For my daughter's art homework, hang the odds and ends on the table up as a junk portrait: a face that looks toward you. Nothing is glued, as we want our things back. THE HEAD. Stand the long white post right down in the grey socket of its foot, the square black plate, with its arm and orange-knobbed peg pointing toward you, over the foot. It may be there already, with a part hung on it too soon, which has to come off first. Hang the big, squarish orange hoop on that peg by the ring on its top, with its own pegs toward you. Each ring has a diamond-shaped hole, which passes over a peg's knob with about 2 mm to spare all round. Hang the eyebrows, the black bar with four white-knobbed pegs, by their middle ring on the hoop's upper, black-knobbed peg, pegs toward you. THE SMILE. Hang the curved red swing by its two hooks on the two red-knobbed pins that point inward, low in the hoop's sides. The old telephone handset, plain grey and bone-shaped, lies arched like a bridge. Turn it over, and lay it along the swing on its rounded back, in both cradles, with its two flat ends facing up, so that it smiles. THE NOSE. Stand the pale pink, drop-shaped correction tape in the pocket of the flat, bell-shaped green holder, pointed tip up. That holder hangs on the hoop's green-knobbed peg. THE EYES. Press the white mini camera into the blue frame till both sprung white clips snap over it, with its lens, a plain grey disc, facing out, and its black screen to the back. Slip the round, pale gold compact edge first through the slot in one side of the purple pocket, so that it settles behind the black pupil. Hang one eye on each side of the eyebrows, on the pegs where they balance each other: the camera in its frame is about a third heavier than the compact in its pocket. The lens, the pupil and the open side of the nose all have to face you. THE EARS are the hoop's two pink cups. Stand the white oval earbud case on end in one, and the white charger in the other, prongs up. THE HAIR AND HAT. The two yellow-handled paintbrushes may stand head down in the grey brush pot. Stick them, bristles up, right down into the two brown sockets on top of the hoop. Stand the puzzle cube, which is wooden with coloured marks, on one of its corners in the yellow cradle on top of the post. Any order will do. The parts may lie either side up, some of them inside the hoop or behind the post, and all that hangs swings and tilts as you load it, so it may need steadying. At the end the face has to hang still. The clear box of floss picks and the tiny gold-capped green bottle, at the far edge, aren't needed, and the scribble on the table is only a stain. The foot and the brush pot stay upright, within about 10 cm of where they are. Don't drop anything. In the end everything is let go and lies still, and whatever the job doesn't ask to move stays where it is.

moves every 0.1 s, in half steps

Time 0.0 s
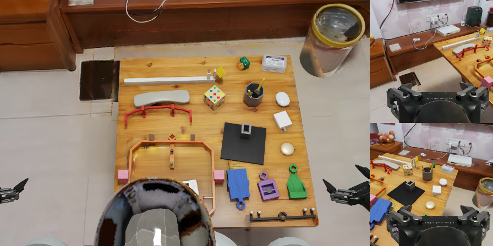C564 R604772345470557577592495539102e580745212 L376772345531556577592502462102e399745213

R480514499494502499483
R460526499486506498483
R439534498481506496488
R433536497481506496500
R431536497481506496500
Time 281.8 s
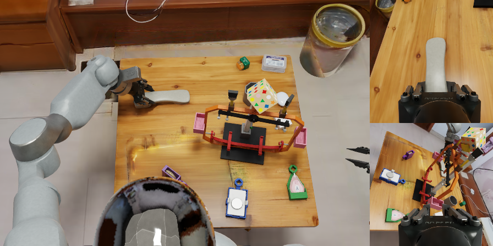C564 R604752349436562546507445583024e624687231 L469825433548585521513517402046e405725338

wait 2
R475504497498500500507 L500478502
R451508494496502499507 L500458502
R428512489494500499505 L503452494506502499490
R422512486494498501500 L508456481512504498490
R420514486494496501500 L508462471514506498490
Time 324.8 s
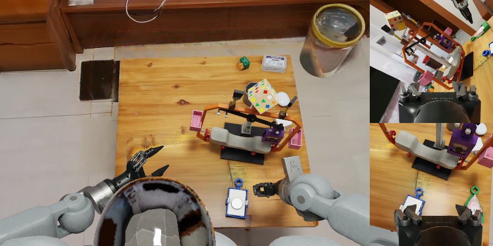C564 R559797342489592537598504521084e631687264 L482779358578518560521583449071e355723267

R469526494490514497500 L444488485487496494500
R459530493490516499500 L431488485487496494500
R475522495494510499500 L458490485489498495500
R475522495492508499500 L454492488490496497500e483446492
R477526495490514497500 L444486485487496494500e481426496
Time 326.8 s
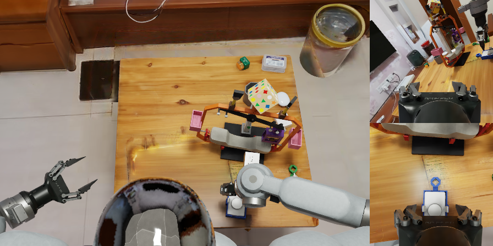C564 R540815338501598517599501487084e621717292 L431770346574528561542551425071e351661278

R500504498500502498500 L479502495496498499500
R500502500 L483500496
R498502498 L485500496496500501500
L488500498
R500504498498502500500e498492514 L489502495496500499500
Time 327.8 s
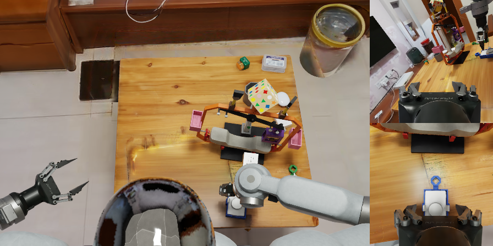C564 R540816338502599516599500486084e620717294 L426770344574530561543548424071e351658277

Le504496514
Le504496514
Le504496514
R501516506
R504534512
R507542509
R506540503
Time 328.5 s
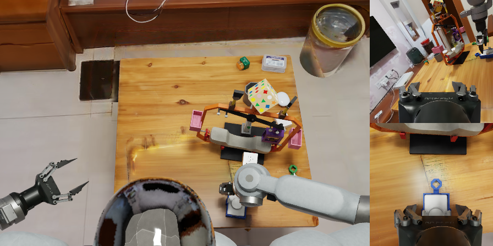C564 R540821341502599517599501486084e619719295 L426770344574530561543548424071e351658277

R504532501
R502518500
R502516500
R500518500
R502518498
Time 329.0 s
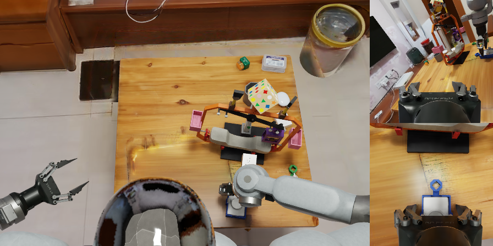C564 R540826341502599517599500485084e618720296 L426770344574530561543548424071e351658277

R502514498
R502514498
R500514498
R500514498
R502510500
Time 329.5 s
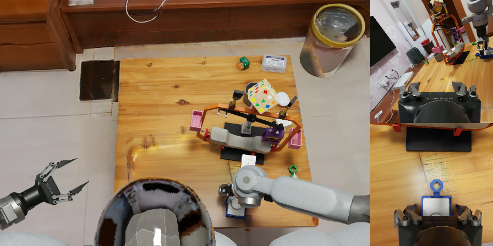C564 R541829342502599517599500486084e617722296 L426770344574530561543548424071e351658277

R502506498
hold
hold
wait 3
R500500500500500498460
R500500500500500498460
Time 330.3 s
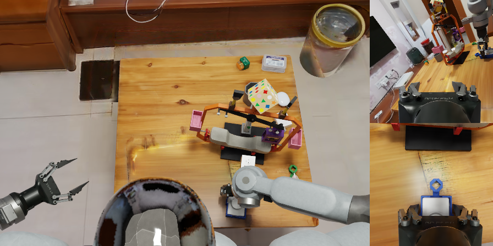C564 R541829341503599516599500486074e617722296 L426770344574530561543548424071e351658277

R500500500500500500460
R502500500500500500460
R502500500500500500460
R502500500500500500460
R502480500
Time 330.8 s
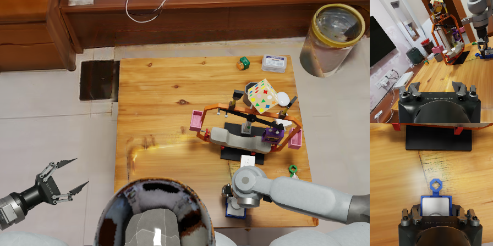C564 R541829341503599516599499486063e617722296 L426770344574530561543548424071e351658277

R502458500
R496434515510498499490
R491422525518496496490
R489424536528494494490
R488428548535492491490
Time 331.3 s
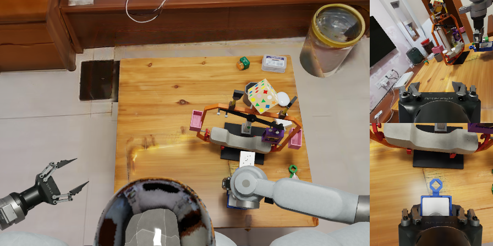C564 R541814347507595531599496488063e619719296 L426770344574530561543548424071e351658277

R492442545535494491490
R490450550536496495490
R494460547536498495490
R496468543536498495490
R493474537536498495490
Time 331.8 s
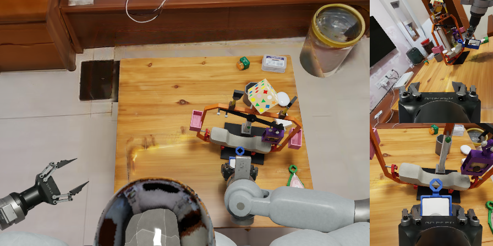C564 R540801362511577563599494489063e618721296 L426770344574530561543548424071e351658277

R494474535536498495490
R494476529534498496490e488534485
R496476529535500493490e485540480
R493478521536500495490
R488478520534498496490
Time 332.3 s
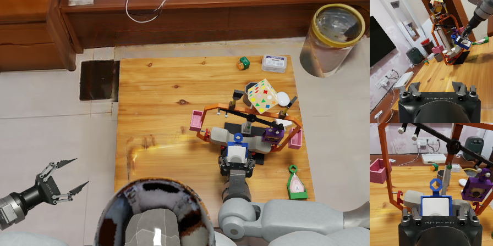C564 R538793370513550586599494489063e614729293 L426770344574530561543548424071e351658277

R488478516534498496490
R486474514536498495490e479548466
R485476510536498495490e480554452
R489480508534500496490
R485476510534500496490
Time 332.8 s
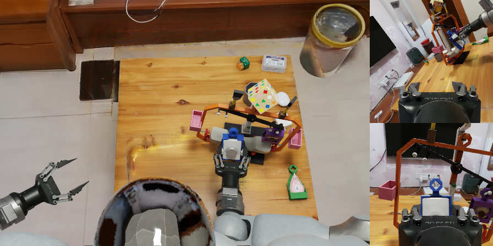C564 R534785374512521597599493489063e610738287 L426770344574530561544548424071e351658277

R483472510536498497490e471546463
R479472513536498499490e466552452
R486476514534504500490
R479466527537506503490
R476464535537508507490e433560481
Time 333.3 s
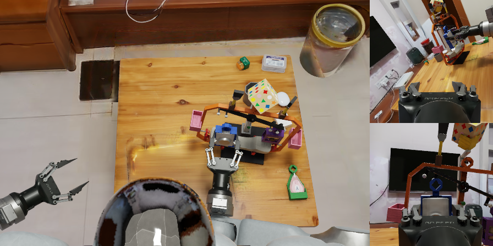C564 R527774379512483598599499488063e600750282 L426770344574530561544548424071e351658277

R487480526521506503490e454542474
R505504507
R506502501
hold
hold
R503498506498500502490
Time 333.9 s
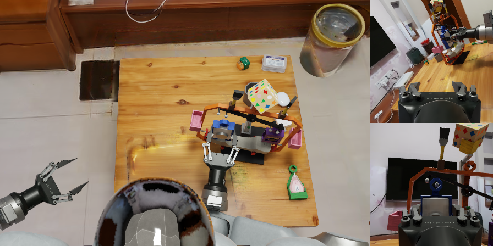C564 R526773381514479597599500485063e595755279 L426770344574530561544548424071e351658277

R503498508496500503490
R503494510496500503490e498508468
R504492512496500503490e494510456
R506498503
hold
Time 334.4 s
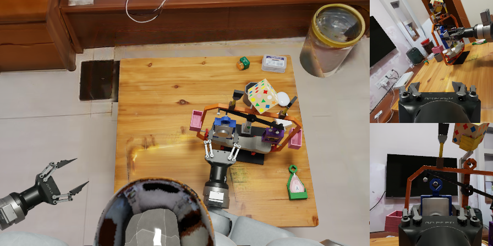C564 R527773383515482597599501485063e594756274 L426770344574530561544548424071e351658277

R501496508
R500496516
R503494520e487512477
R503496520e482516468
R508502511
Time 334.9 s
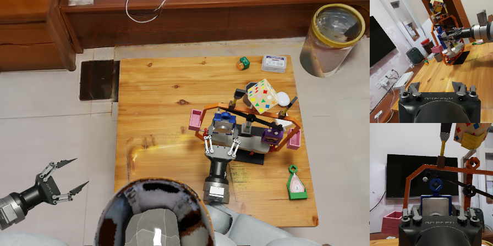C564 R527772386514482597599502486063e592758271 L426770344574530561544548424071e351658277

R505500507
R503500508
R501500510e487510479
R502498514e485512478
R505502509
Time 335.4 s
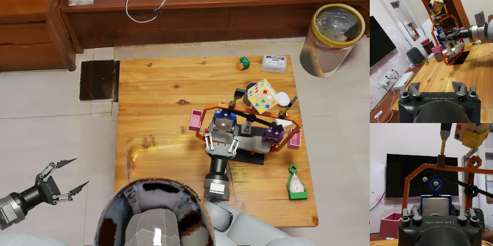C564 R527772388514482597599502486063e590760268 L426770344574530561544548424071e351658277

R505500505
hold
hold
hold
hold
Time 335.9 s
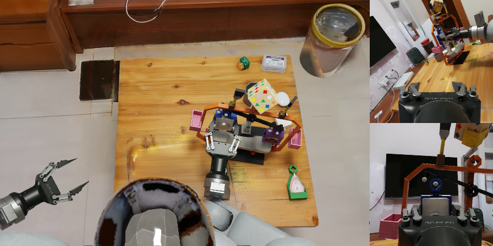C564 R528773389515482597599501485063e590760268 L426770344574530561544548424071e351658277

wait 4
R500500500500504500490
R500500500500506500490
R498498500500508500490
R500498500500508500490e469518480
Re477514479
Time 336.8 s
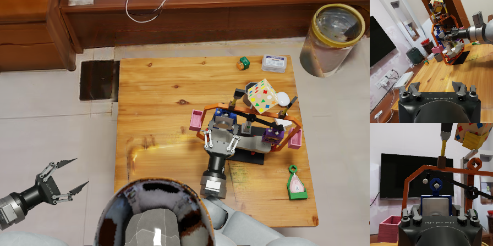C564 R528772389519481596598501481063e586762267 L426770344574530561544548424071e351658277

R501506496
R502504500
hold
hold
Re493504493
Re493504493
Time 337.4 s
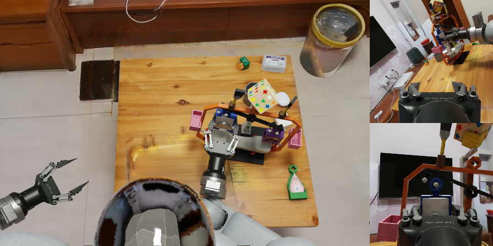C564 R528772389520482596598501480063e585763265 L426770344574530561544548424071e351658277

hold
hold
hold
R500514500
R502526498
R502530498
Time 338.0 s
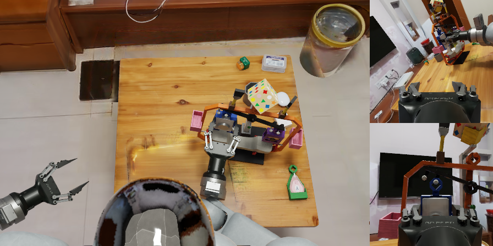C564 R528775389520482596598502480063e584763264 L426770344574530561544548424071e351658277

R501526496e484508484
R499522496e483508480
R500516498
R502512500
R502510498
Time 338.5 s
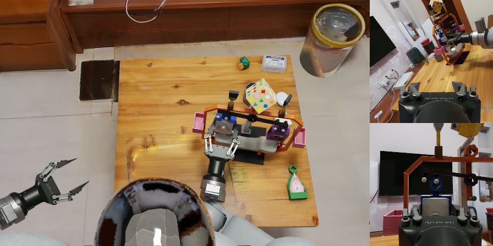C564 R528779389520482596598501480063e581764262 L426770344574530561544548424071e351658277

R502512498
R500514498
R502514498
R500512498e489504489
R500506498e491504489
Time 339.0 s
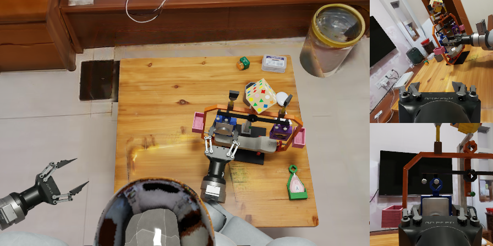C564 R529781388520482596598501480063e580765261 L426770344574530561544548424071e351658277

R500504498
hold
hold
hold
hold
R500502498500500500517
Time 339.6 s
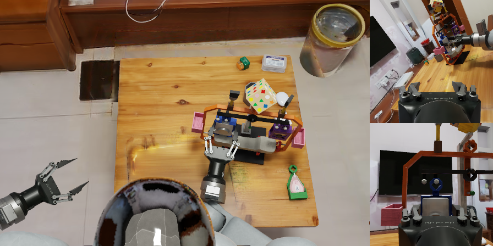C564 R529781388520482596598501480063e580765261 L426770344574530561544548424071e351658277

R500502498500500500517
R500502500500500500514
R500500500500500500505
hold
hold
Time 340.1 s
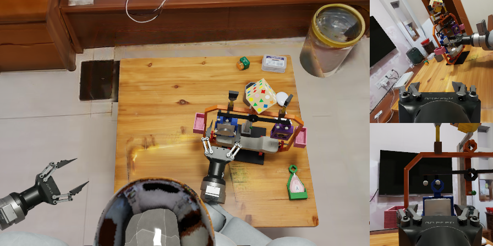C564 R529782388520482596598501480078e580765260 L426770344574530561544548424071e351658277

hold
R495504480
R491508461
R496510442496498499500
R501504464e517490476 Le500498500
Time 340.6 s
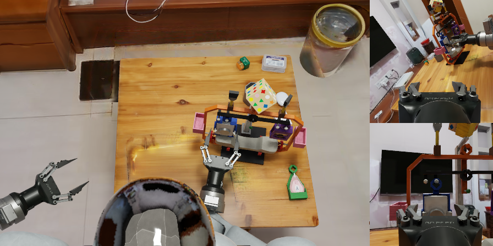C564 R528783381519483597598500480078e581764257 L426770344574530561544548424071e351658277

R504502487e516492502 Le500498500
Re515494522 Le500498500
R500496502e518494528 Le500498500
R503498477500496498500
R527496462489488495500
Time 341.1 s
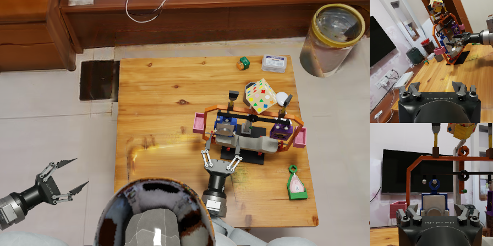C564 R528783378519483597598500481078e585762259 L426770344574530561544548424071e351658277

R553500457479482493500
R548490469485486494500e583434469
R545494476483484492500e582426479
R553506473475480491500
R565504475472478487500
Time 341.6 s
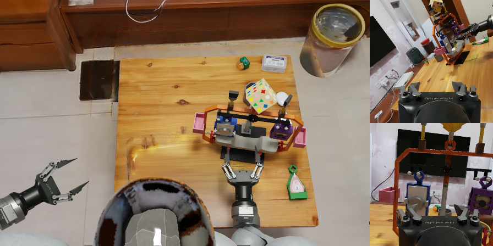C564 R542786369501505600600490500078e610739253 L426770344574530561544548424071e351658277

R558506480472478487500
R554508483472478489500
R554512485472478489500
R555514487472478487500
R555516489472478487500
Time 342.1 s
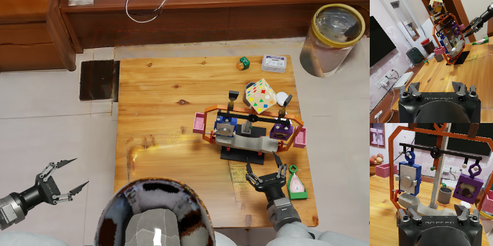C564 R556791364483533593596485523078e628708259 L426770344574530561544548424071e351658277

R553516491474478487500
R556516493474478487500
R556520493474478487500
R560522494474478485500
R562526496474480485500
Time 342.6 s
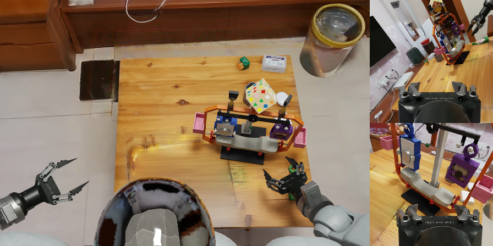C564 R567798360469558575587486547078e631685263 L426770344574530561544548424071e351658277

R563524500476480487500
R563528502474480487500
R567532503474480487500
R568532509476482489500
R564532512478484489500
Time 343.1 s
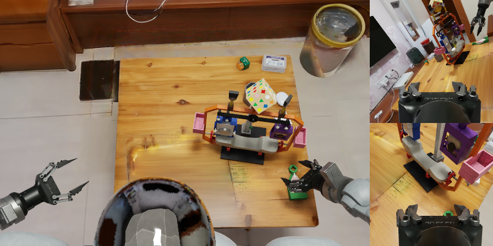C564 R581808357463578550574492567078e631682264 L426770344574530561544548424071e351658277

R546522516485490492500
R539516517492494497500
R532518514492494499500
R532518512492496497500
R524510515496496497500
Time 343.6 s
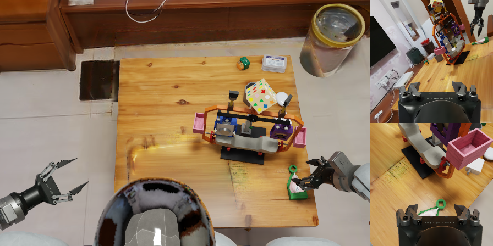C564 R589814359462584539569497572078e631691263 L426770344574530561544548424071e351658277

R520508512496498499500
R515506510496498499500
R513504508
R511502509498498500500
R511506507
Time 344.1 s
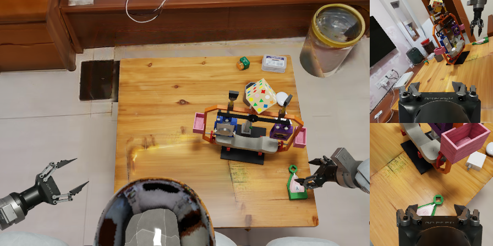C564 R592816359462586535567500574078e631695263 L426770344574530561544548424071e351658277

R513504510498500498500
R511504507
R505498509
R503498504
R503498504
R503498504
R503498504
R501498504
R501498504
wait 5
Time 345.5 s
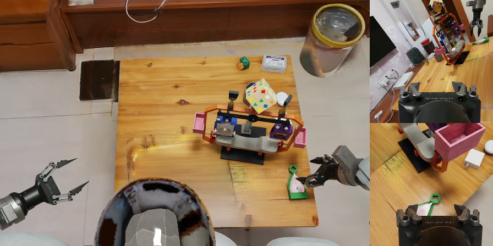C564 R594816360462586534567500574078e630698264 L426770344574530561544548424071e351658277

hold
R495514507500498500469
R488528514500498500469
R480534517500500502478
R483530512500500500494
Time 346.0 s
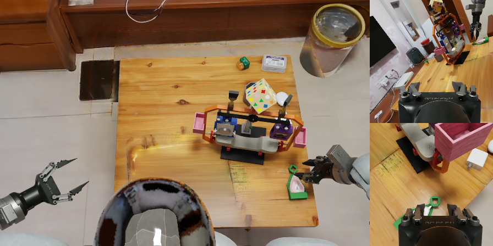C564 R591821363462586534566500575049e629704265 L426770344574530561544548424071e351658277

R487526510
R493514507
R495512505
R496514503
R494514501
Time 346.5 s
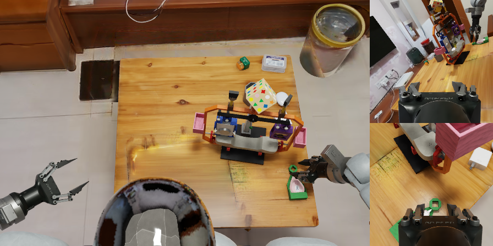C564 R589825365462586534566499575048e628710266 L426770344574530561544548424071e351658277

R496512503
R496510503
R494510503
R494512503
R496508501
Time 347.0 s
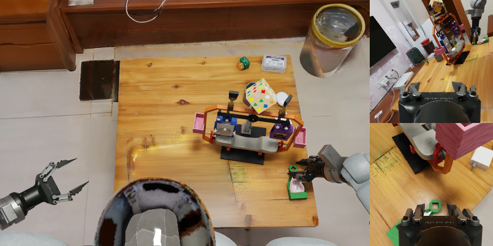C564 R588828366463586534566499575048e627713267 L426770344574530561544548424071e351658277

R498504498
hold
hold
hold
R500502498498500500460
R500504498498500500460
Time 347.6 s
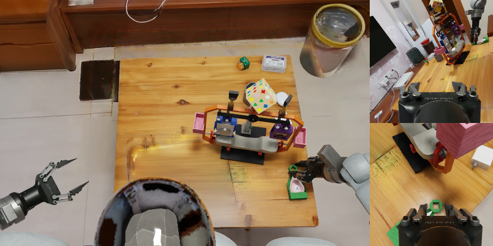C564 R588828365462587533566500575032e627713267 L426770344574530561544548424071e351658277

R500502500500500502463
R500502500500500500474
R500502498500500500474
R500502498500500500474
hold
R500482498
R500460498
